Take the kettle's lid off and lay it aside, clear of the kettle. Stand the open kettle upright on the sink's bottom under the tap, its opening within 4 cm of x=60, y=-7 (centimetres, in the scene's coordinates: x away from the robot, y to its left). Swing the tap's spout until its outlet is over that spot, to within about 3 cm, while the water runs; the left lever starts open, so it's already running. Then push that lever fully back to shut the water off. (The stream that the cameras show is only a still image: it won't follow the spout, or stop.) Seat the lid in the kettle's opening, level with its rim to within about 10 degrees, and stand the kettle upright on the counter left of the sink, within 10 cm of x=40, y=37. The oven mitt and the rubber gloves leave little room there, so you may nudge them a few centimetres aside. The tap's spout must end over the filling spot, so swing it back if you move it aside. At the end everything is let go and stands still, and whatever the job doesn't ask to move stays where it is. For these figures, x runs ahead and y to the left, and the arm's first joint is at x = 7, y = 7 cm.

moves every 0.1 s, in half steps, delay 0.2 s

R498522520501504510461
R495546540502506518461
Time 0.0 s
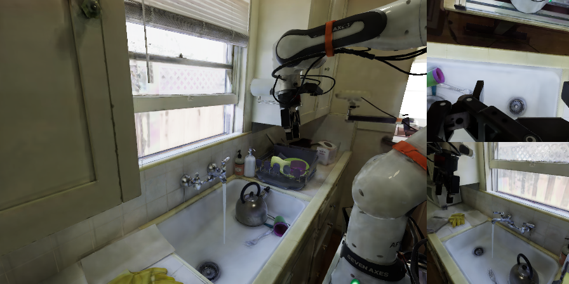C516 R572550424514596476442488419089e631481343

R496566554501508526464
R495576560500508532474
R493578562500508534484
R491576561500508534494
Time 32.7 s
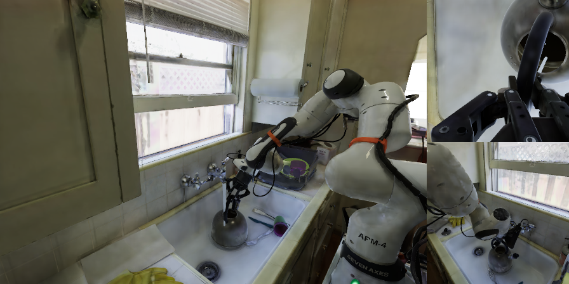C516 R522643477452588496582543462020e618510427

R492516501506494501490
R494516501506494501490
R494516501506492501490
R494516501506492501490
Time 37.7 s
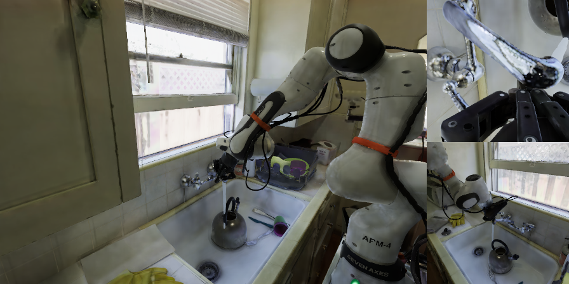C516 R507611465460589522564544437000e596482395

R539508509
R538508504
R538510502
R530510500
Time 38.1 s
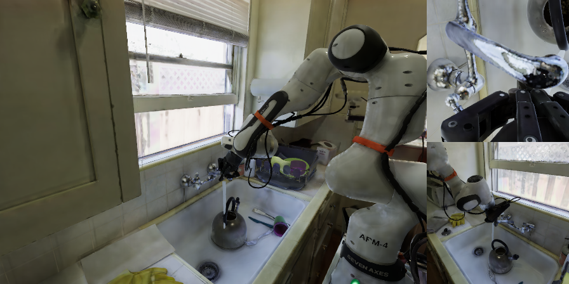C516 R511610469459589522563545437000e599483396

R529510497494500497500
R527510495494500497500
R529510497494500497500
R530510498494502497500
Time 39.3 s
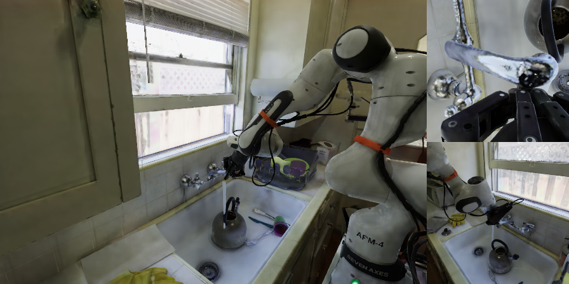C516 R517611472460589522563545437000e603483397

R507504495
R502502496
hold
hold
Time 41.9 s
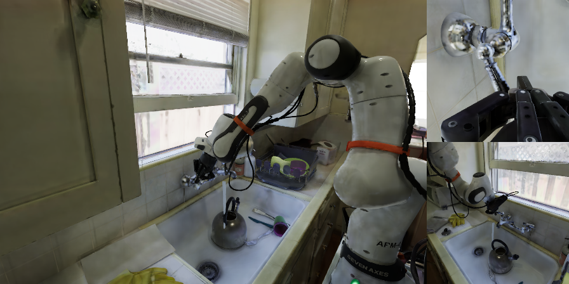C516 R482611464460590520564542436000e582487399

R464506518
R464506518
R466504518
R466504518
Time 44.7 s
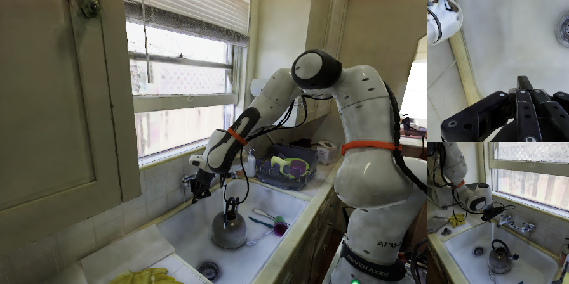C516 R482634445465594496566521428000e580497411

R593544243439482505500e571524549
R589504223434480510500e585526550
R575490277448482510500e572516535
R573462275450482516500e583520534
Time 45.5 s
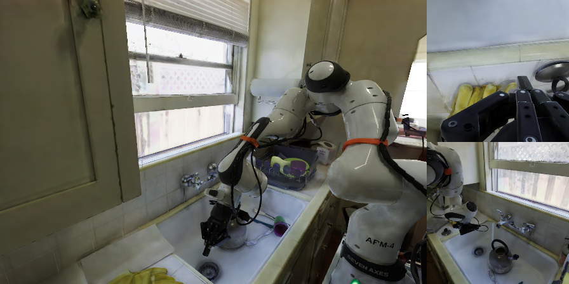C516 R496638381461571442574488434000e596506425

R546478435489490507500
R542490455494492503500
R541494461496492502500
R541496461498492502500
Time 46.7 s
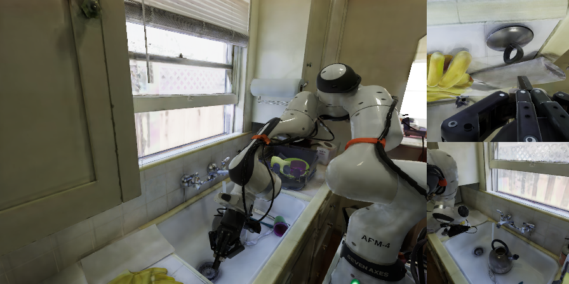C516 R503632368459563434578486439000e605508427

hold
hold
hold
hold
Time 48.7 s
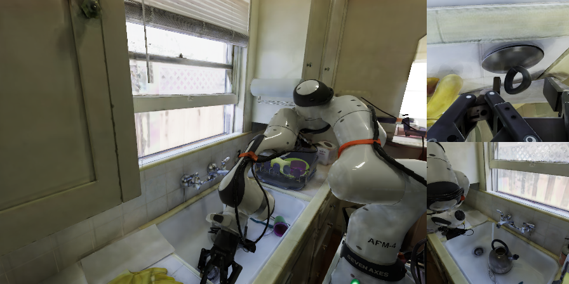C516 R498645358462565434579486440054e590521434

R492514501
R492512499
R494508497498502502460
R494504497498500502460
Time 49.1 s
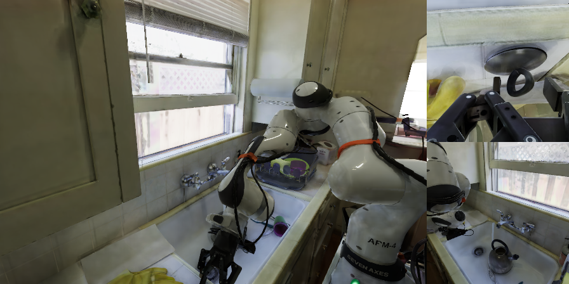C516 R498647358461565435578486439054e590523435

R496500500500500500460
R498500502500500500460
R502498502502498500468
R502498502502498500468
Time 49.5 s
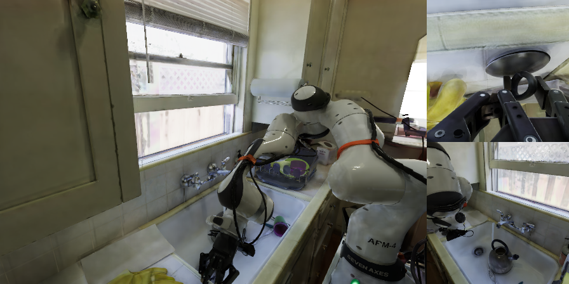C516 R497647358460563434578486439032e590526436

R502498502502498500468
hold
hold
hold
hold
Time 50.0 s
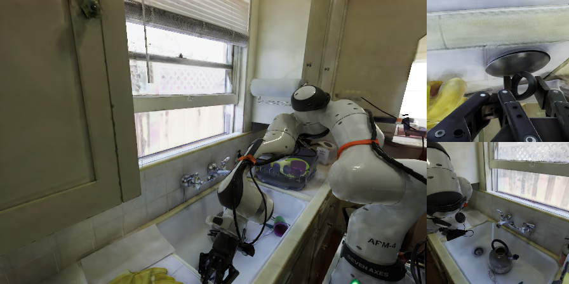C516 R497647358460563434578486439032e590526436

R506472501
R506446503
R527414509
R551390514
R559414513497502494490
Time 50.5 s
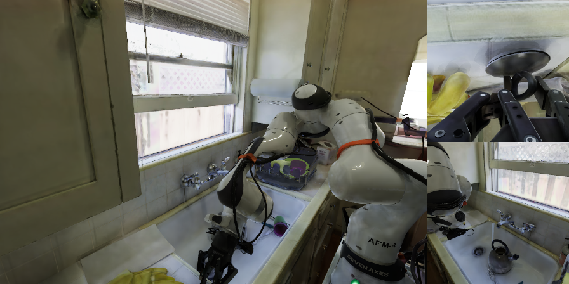C516 R495643359459563435579489440032e593522434

R555450511499502490490
R542480501497502490490
R525490491497502492490
R513490489495502493490
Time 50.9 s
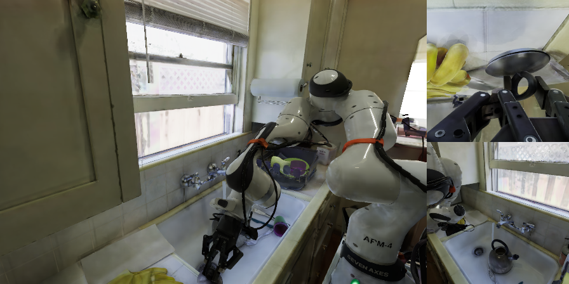C516 R501633362459564435579490440032e600513430

R509488491495502493490
R507490495496502496490
R504492498
R504496502
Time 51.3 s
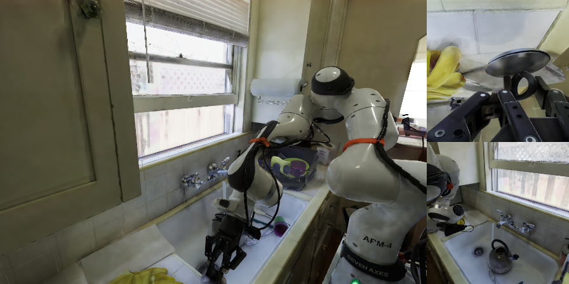C516 R502633360460564434579487440032e601511429

hold
hold
hold
hold
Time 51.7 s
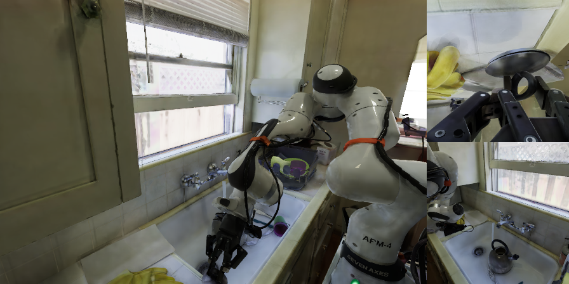C516 R502632361461564434578486439032e601509428

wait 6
R495500511500504502490e509508505
R491504555500518500490e533516512
R488510619500536500490e568526518
R491516694502558500490e610542521
R508524757502578502490e651558520
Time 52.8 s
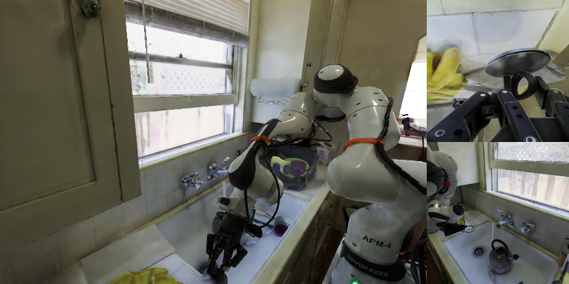C516 R502632366458565437575485435032e606510428

R537528798500592504490e682576511
R535520716497570506490e642570511
R559520720497574508490e652580496
R586522730497582508490e656584478
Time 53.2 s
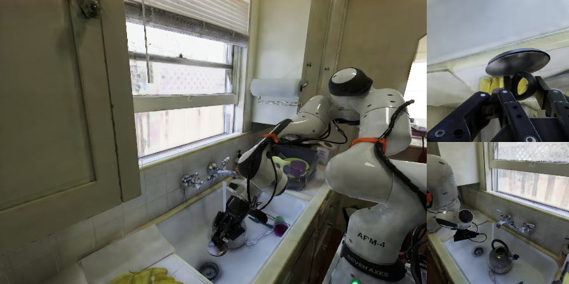C516 R507636406438567460544487411032e624513427

R623524756499592508490e666586455
R597518687499568508490e627572463
R613518670499566510490e625574450
R615516651499564508490e609572448
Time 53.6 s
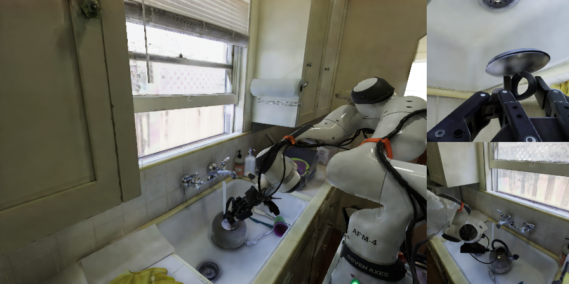C516 R524639440427567488506488401032e645520422

R615516636501562508490e593566447
R591514601501548508490e571556458
R548510556501530508490e543544477
R513506528501516506490
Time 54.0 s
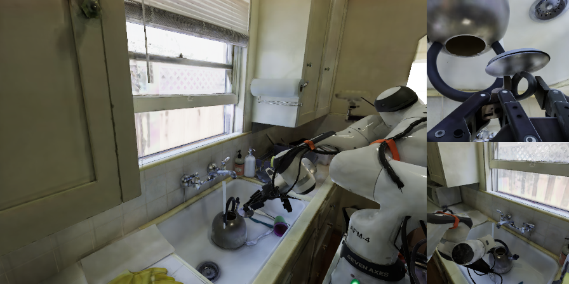C516 R542640460425565509478488403032e660526414

R492506513502506502490
R487502511
R491504511
R493506511
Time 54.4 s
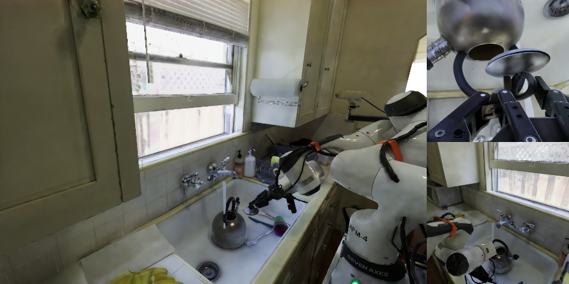C516 R545641462424564513472486405032e664529411

R495506509
R497504506
R500504504
R502504502
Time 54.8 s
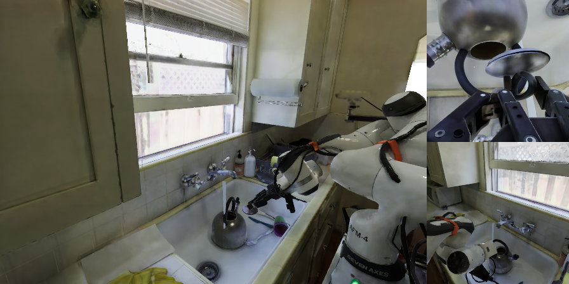C516 R544641463424564514472487405032e663530412

R502504500
R504504498
R504504496
R502502498
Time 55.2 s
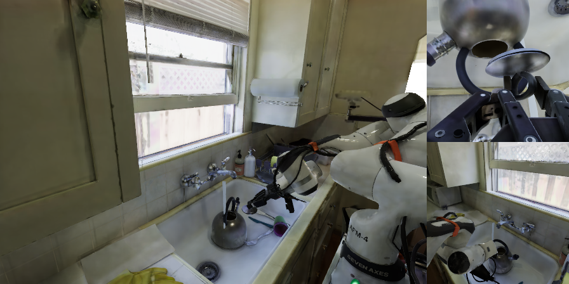C516 R544641464424564514472488405032e664531413

hold
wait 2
R482518512502504502490
R464538528502508504490
R447554538501512508490
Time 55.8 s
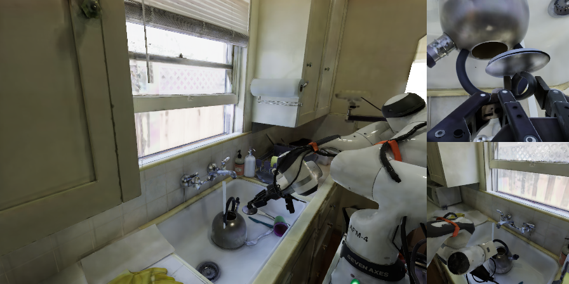C516 R544641464424564515471488405032e663533414

R430562546501512510490
R424564549503512510490
R430556550503512510490
R434542547503508508490
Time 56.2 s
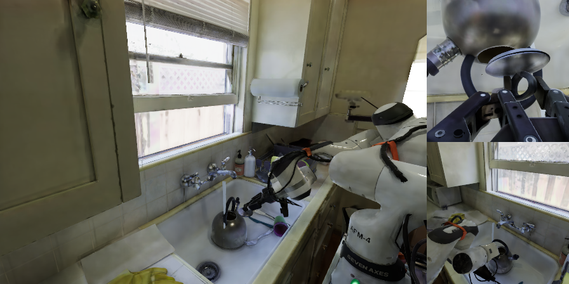C516 R537649468424562519466488407032e660543420

R443528540503506506490
R454516535504504504490
R462508530
R469504525
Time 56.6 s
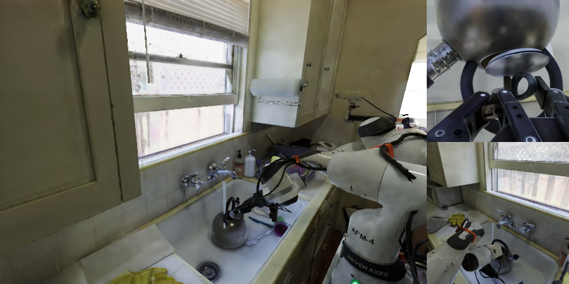C516 R528655473423560522464487408032e655554426

R473502521
R476498519
R476498517
R480496516
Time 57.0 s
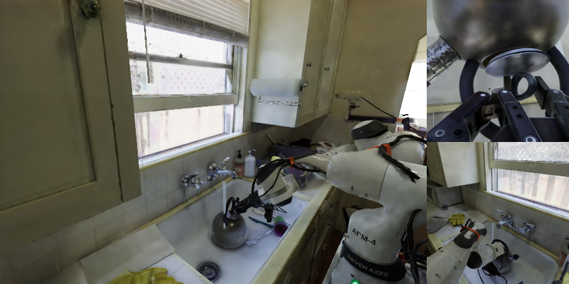C516 R524657475423560522464488408032e651557429

R480496516
R480494516
R484494514
R486492512
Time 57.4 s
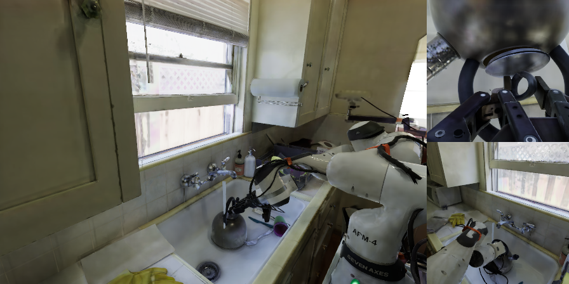C516 R522657476423560522464488407032e649558430

R491490511
R493490509
R493490509
R493490507
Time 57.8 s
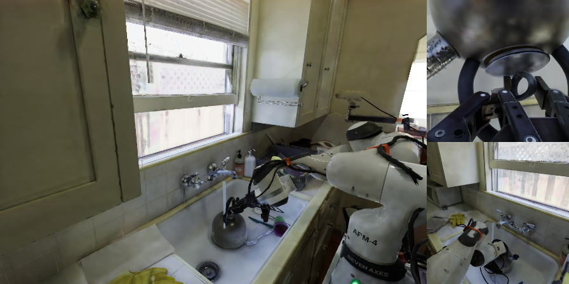C516 R522658477423560522464489407032e648558431

R493490507
R493492505
R496494504
R498498502
hold
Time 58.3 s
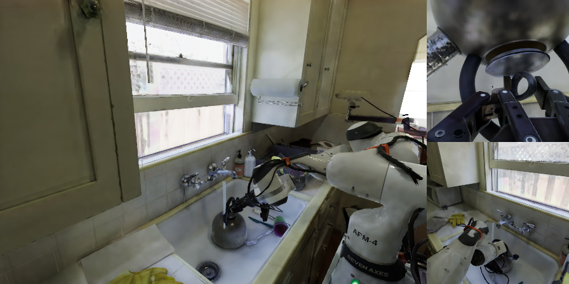C516 R521657478423559523463488408032e648558431

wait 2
R500502500
R500506500
R500508500
R502512498
R504514496
R507516495
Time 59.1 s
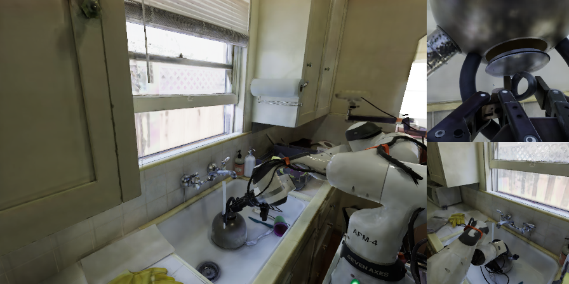C516 R521657478423559523463487408032e648558431

R511516495
R511514493
R511514495
R511512495
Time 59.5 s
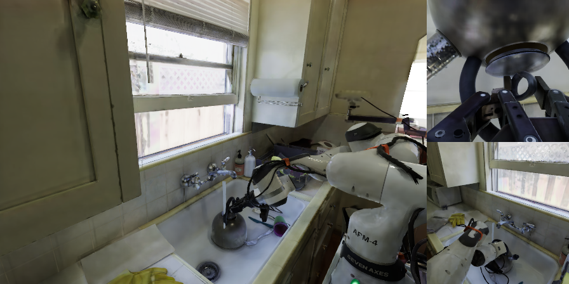C516 R521658478423559523463487408032e648559431

R508514497500498498490
R506516499498498496490
R504514496
R502514496
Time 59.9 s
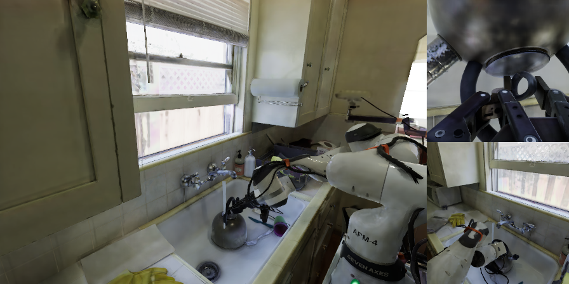C516 R521659478423560523462487408032e648560431

R505512495
R505512495
R506510497
R506510497
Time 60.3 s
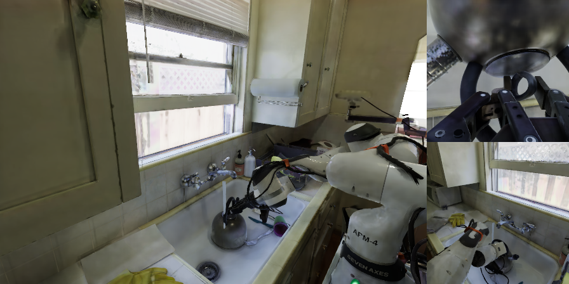C516 R521659478423560523463487408032e647560431

R506510497
R504506496
R504506496
R504506496
R504506496
R504506496
R504506496
R504504496
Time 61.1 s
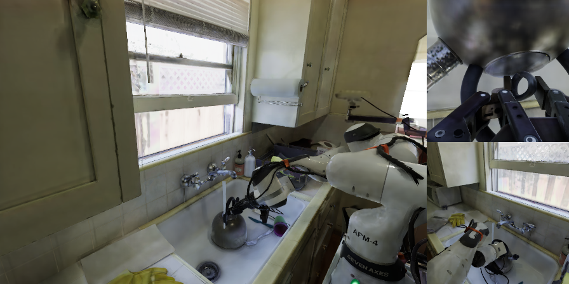C516 R521660478424560523463488408032e647559431

R504504496
R504504496
R504504498
R502504498
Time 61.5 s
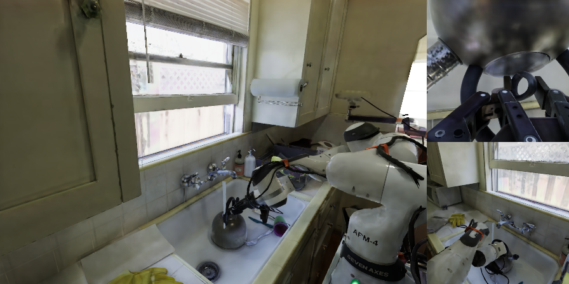C516 R521660478424561522463487408032e647559431

R502504498
R502504498
R502504498
R502504498
R502504498
R502504498
R502504498
R502504498
R502504498500502498517
R502504498500502498517
R502504498500502498517
